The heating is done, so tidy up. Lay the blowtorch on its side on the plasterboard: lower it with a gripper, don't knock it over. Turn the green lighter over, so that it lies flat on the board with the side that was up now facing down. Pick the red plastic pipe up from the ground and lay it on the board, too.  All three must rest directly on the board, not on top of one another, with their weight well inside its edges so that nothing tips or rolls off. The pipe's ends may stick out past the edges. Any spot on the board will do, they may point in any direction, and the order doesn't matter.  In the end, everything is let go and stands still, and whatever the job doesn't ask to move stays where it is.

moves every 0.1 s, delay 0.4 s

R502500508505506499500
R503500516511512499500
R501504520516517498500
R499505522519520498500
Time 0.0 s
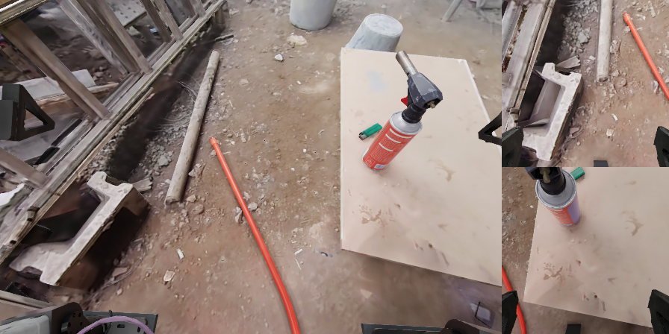C560 R593568302501589546600501497090 L414566308500588548600501498090

R497505523521523497500
R497505524523525497500
R497507524523525496500
R499507523524526496500
R499505522524526495500
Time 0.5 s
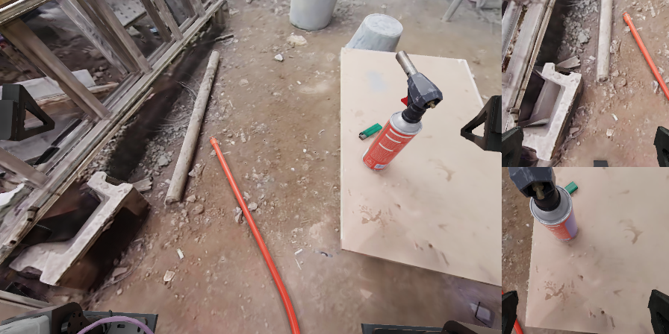C560 R591573306508584554599500484090 L414566308500588548600501498090

R499504521525526494500
R498503520525526494500
R499505520524526493500
R499507519523526493500
R498510517522526492500
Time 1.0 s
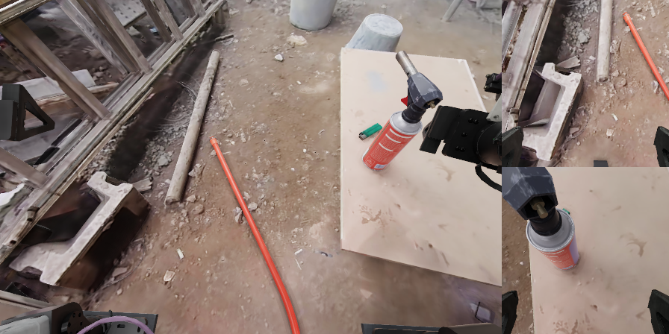C560 R585582312526571565593500463090 L414566308500588548600501498090

R497511515520525491500
R496512513519524490500
R496514511517523488500
R496516509516522487500
R496513509515521487500
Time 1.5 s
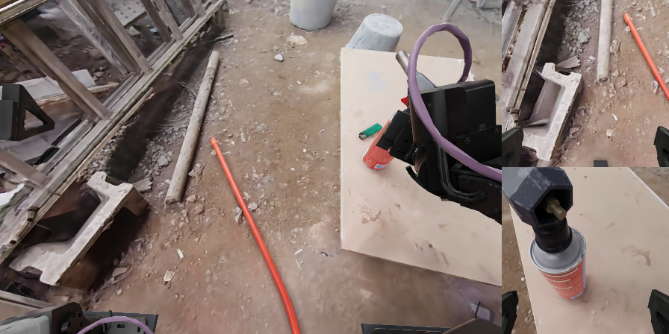C560 R579591319548554569582500443090 L414566308500588548600501498090

R495506510516519488500
R497497508515516490500
R499496503512514489500
R500497500509512489500
R500499499506510489500
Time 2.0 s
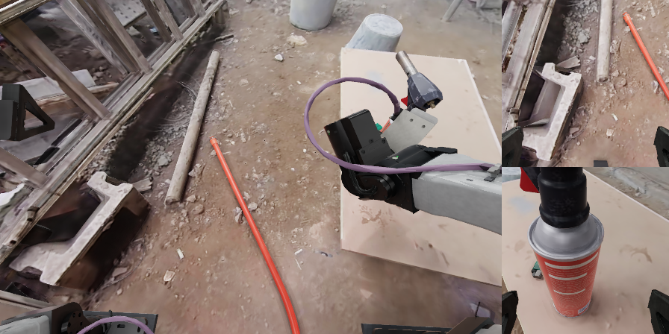C560 R574603324569538562568496427090 L414566308500588548600501498090

R501498497504507490500
R502496496502505491500
R501495498501503492500
R499496500501503492500
R497498501500502492500
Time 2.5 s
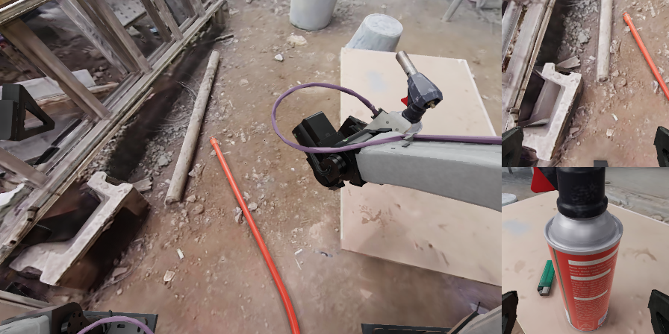C560 R572606329579526555556503417090 L414566308500588548600501498090

R497498501500502492500
R499497499499501492500
R501494497499500492500
R501493496499500492500
R501493497498500492500
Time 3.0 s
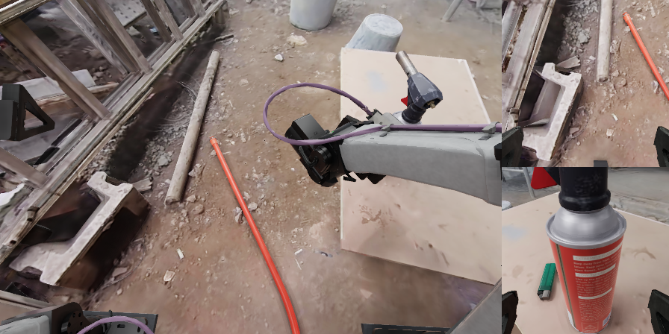C560 R571607330582524552553504415090 L414566308500588548600501498090

R501494497498500493500
R501495498498499494500
R501497498499499496500
R501499499499500497500
R501500498
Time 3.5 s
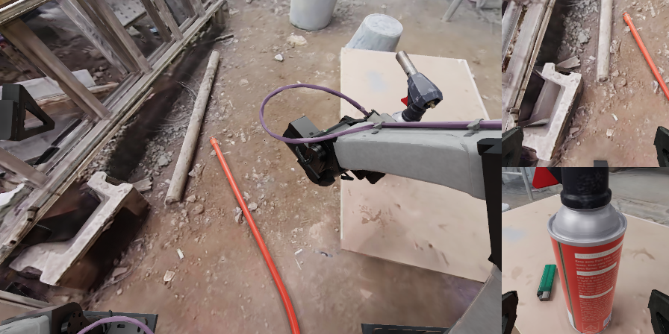C560 R571607330583521551552503414090 L414566308500588548600501498090

hold
hold
hold
hold
hold
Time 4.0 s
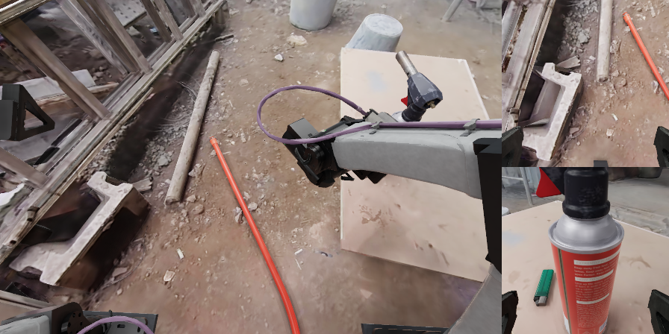C560 R571606330584518551552500415090 L414566308500588548600501498090

hold
hold
hold
hold
R501500508501499501500
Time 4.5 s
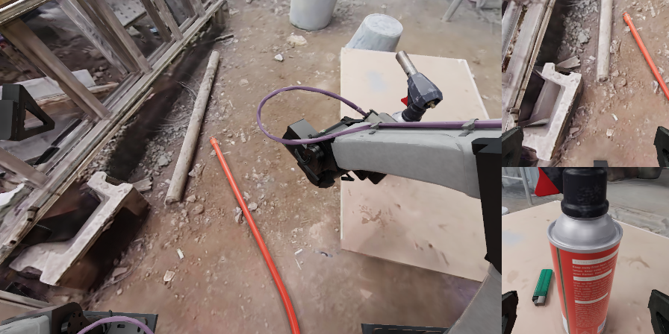C560 R571606329584518551552499415090 L414566308500588548600501498090

R503500515501498501500
R510500517
R517496517502499502500
R522491516504500503500
R520489515505499504500
R514490514504498504500
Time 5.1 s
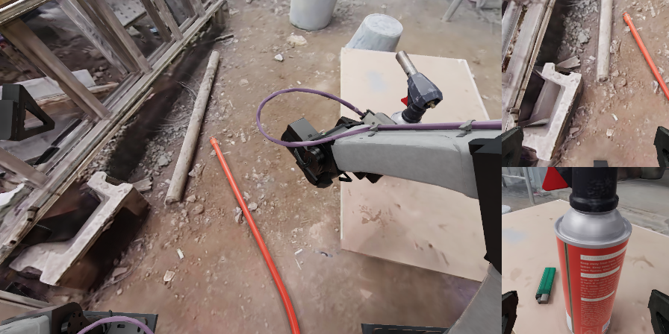C560 R571608331583518552554498416090 L414566308500588548600501498090

R510491513504498504500
R508491512504498504500
R509492509504498504500
R510493507504499504500
R510492507504499504500
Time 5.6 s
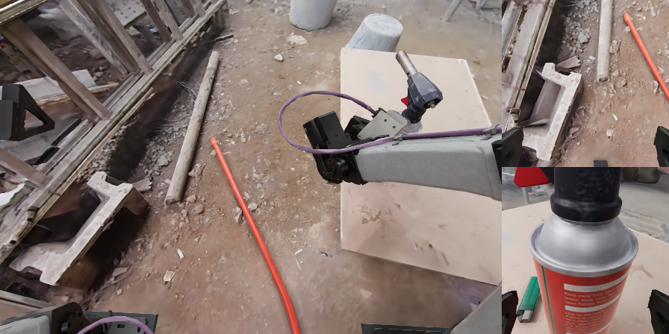C560 R579609333585517551552495415090 L414566308500588548600501498090

R509491508504499504500
R509493507504498504500
R506493505504498504500
R503492504504498504500
R501491505505498504500
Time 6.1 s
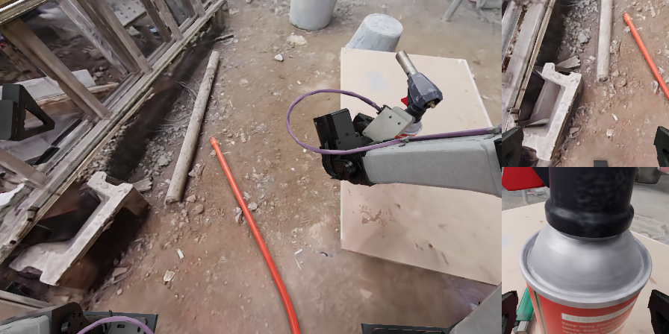C560 R582610336585517550552494415090 L414566308500588548600501498090

R501490505505498504500
R501491504505498504500
R501491504505498504500
R501492503504499504500
R501494503503499503500
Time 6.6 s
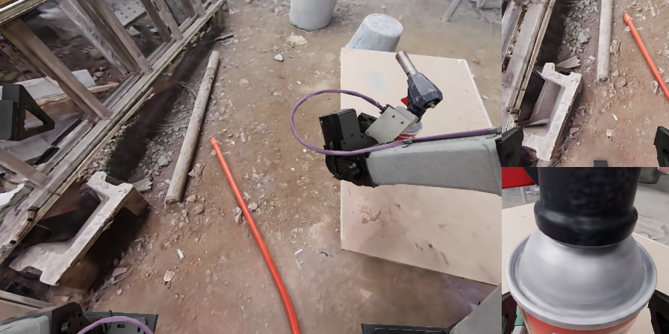C560 R584610336585517550552493415090 L414566308500588548600501498090

R500498501
hold
hold
hold
hold
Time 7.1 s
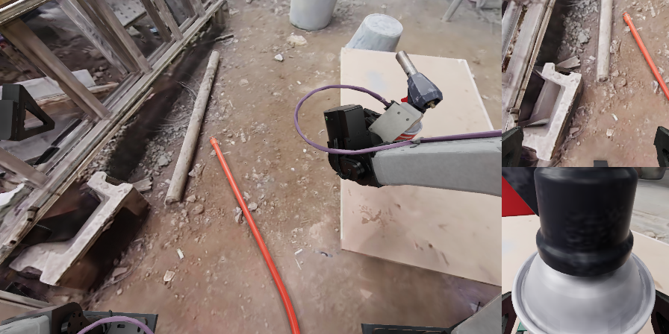C560 R584608337583518552553499415090 L414566308500588548600501498090

R500501499500501499460
R500500499500501499460
R500500499500501499460
R500501500500500500460
R500501500500500500460
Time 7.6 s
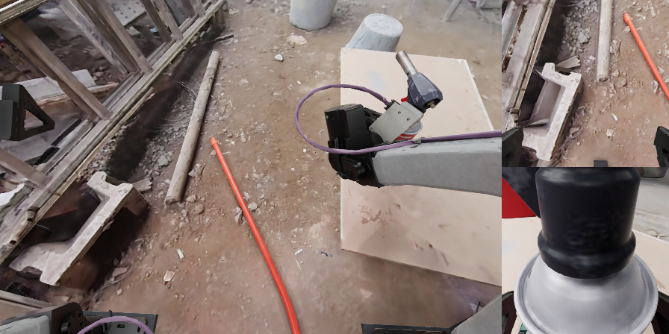C560 R584608338583518553554499416090 L414566308500588548600501498090

R500501500500500500460
R501496499498500499490
R501491497496500499490
R501484497494499500490
R501477496492499501490
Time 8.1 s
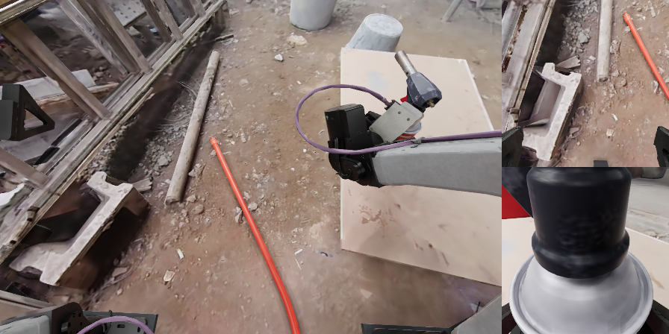C560 R584608337583518552553499415065 L414566308500588548600501498090

R507474497490499507490
R511472499491500513490
R517472502493501519490
R519476503494502522490
R519483502493501522490
R517487502493501523490
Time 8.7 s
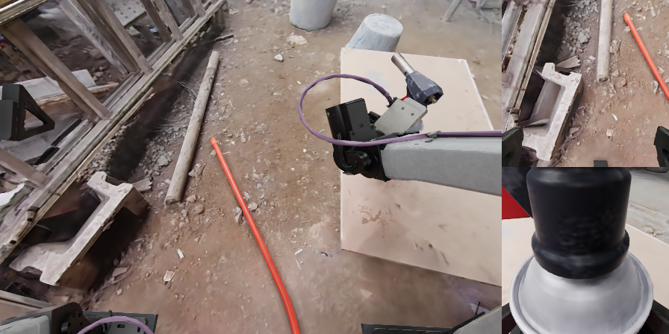C560 R584607336581526552556491417065 L414566308500588548600501498090

R516489503494500523490
R516487505496500523490
R516487506497500523490
R515488507497500523490
R515490508498499523490
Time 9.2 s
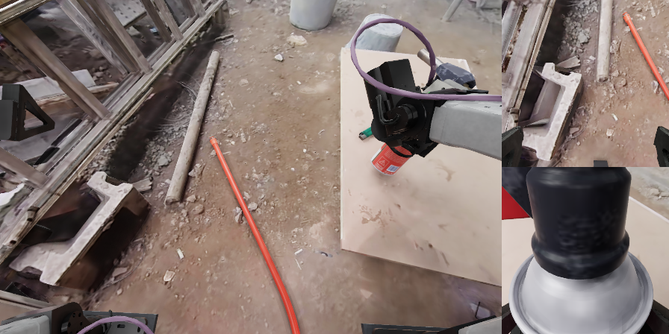C560 R593604336571556543555494417065 L414566308500588548600501498090

R514495509497499523490
R514502509496498523490
R513507510494497523490
R513510510495497523490
R513510510495497523490
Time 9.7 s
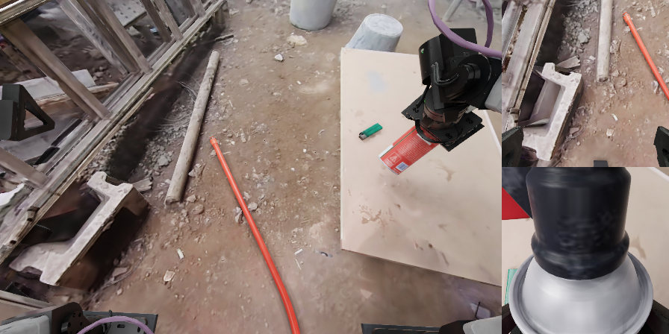C560 R602603336552579534551503414065 L414566308500588548600501498090

R513510509496498524490
R512510509496498524490
R512511508497498524490
R511512507497498525490
R511514507497498525490
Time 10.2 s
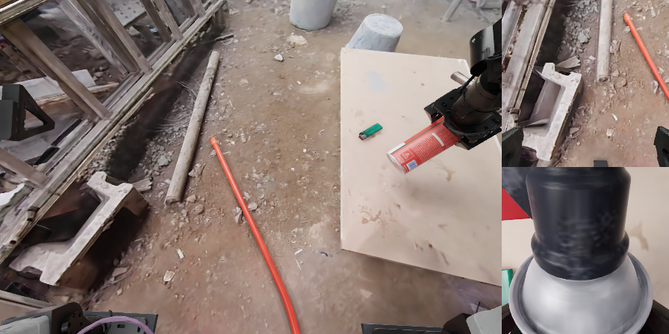C560 R610609336531592524546508412065 L414566308500588548600501498090

R512514507497498525490
R514517508498499524490
R514517508499499522490
R505510506500498517490
R499510504500498514490
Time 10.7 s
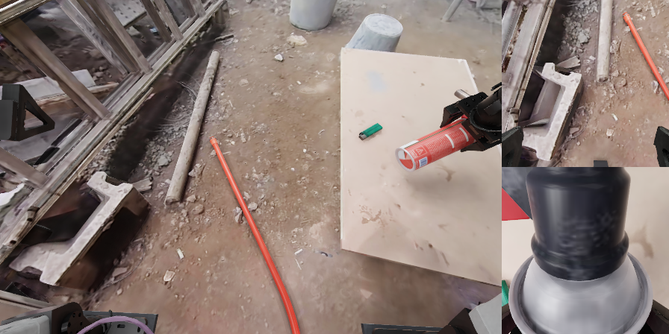C560 R621617338502599515538513408065 L414566308500588548600501498090

R496508504501498511490
R495509507502497510490
R497509507503498509490
R496508505502498508490
R496505504503498506490
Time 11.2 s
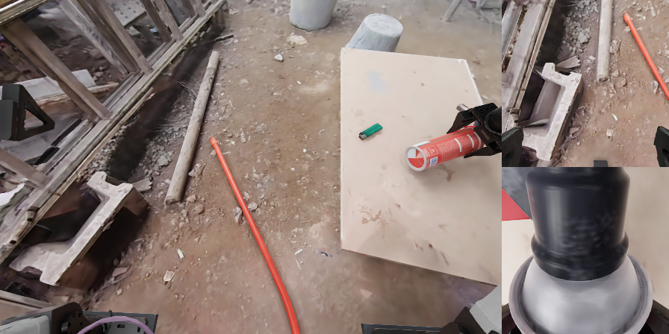C560 R630626340485598512531516406065 L414566308500588548600501498090

R496503505503498505490
R495503505503498505490
R494505504503498505490
R494508503502498506490
R494508503502498505490
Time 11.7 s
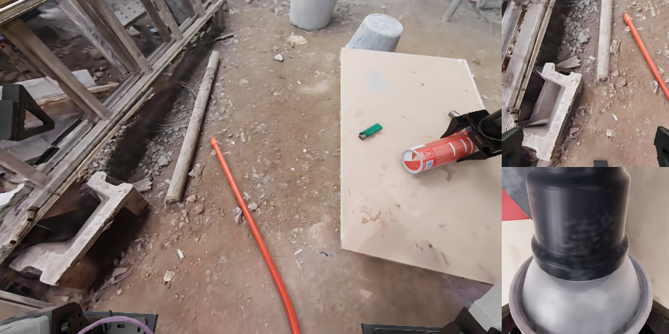C560 R630631340481598510531516406065 L414566308500588548600501498090

R494508503502498505490
R494507503502498504490
R494507503502498504490
R495506503501498503490
R495505503501498503490
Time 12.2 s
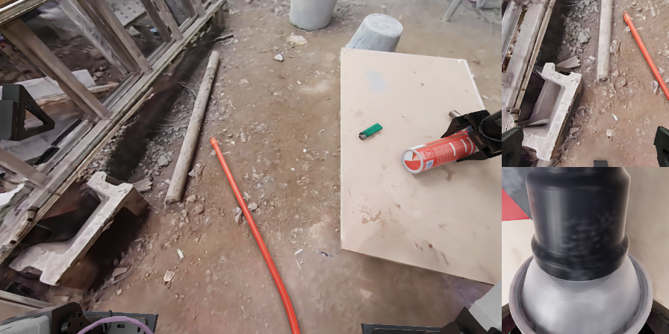C560 R630631340480597512530518406065 L414566308500588548600501498090

R494505503501498502490
R495505503
R495505502
R495505501
R495505500
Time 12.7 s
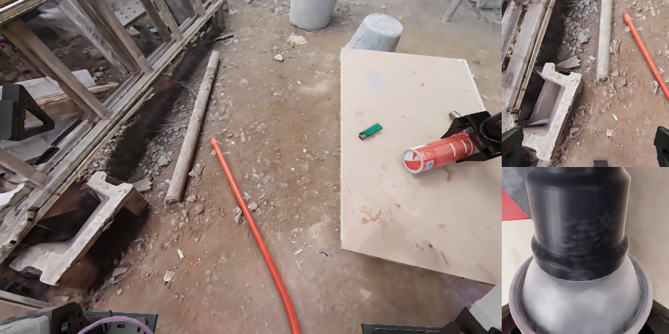C560 R631632340478597513530519407065 L414566308500588548600501498090

R495505500
R495504500
R496504500
R496503500
R496503500
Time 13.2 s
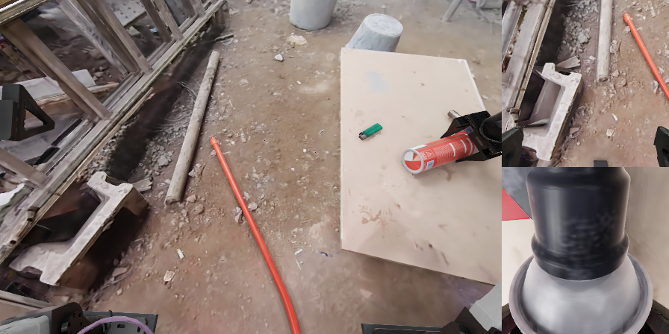C560 R631632341478597514531520407065 L414566308500588548600501498090

R499501500
R501499501500500500490
R501499501501500499520
R501499501501500499520
R501499501500500500518
R505496498
R511493496500502497500
R511490496500502497500
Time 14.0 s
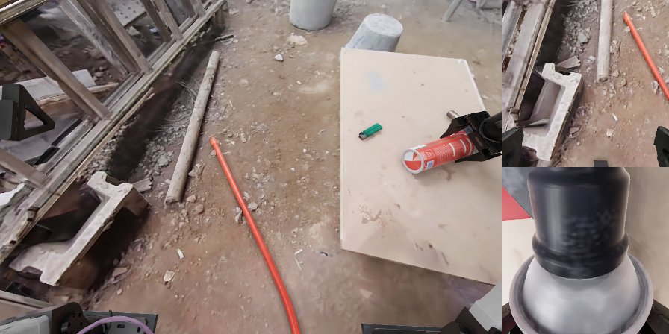C560 R630633341477596514531521407075 L414566308500588548600501498090

R509483493499501497500
R507477489498501498500
R506468488
R504460488
R506451492501500494500
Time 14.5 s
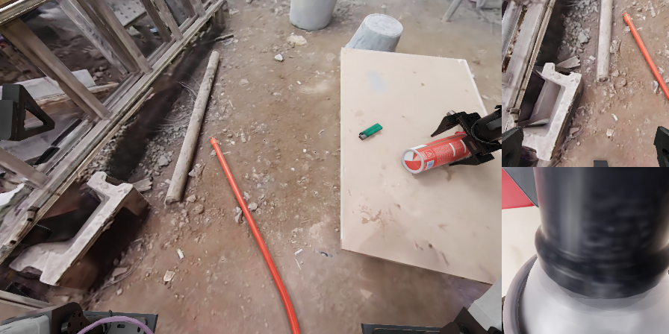C560 R628635342475596514532521408084 L414566308500588548600501498090

R508446496504500490500
R500447503506499483491
R493452509508499477491
R480463513508498474486
R472473518508497473490
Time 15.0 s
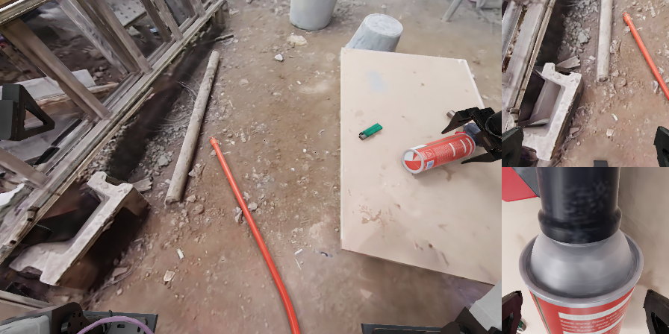C560 R630627340476596512531519407084 L414566308500588548600501498090

R472481520509498473487
R476485520510499472492
R479488519511500472491
R479487520513501472495
R479490521514501473494
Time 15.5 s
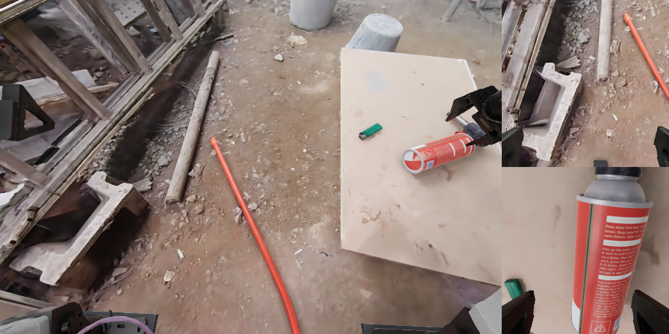C560 R621614341498599517540516410065 L414566308500588548600501498090

R479491520514502473500
R479494520515502474500
R478494519515502475500
R478496517515502476500
R478495517516502477500
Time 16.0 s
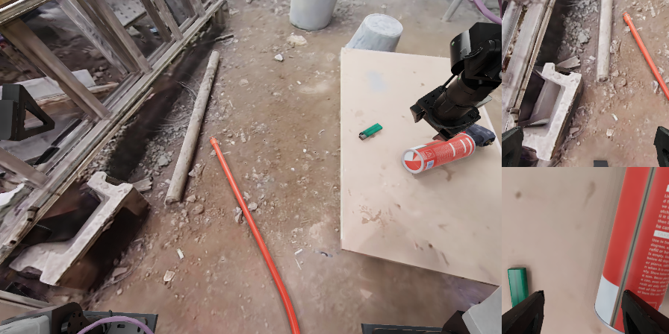C560 R605617345524594523550509414052 L414566308500588548600501498090

R477500516515502478495
R478504514514502479495
R488504511511502483500
R491509508509503485500
R493507507508503486500
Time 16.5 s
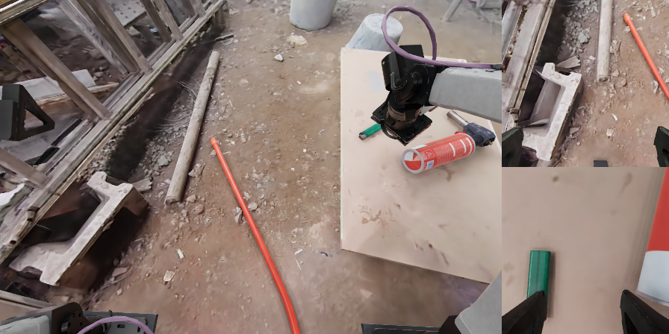C560 R591621349545583534557503418050 L414566308500588548600501498090

R492507507508503486500
R491507504507502488500
R493506503506502490500
R497504502506502491500
R499503502505502492500
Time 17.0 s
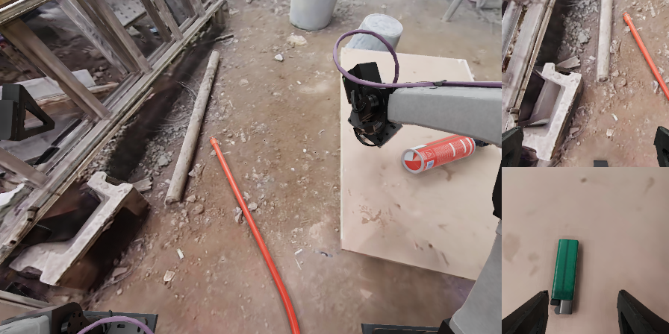C560 R583625353556571543559502419047 L414566308500588548600501498090

R498504501504502492500
R497504500504502493500
R496505500504502493500
R496503501504502493500
R499501501504502494500
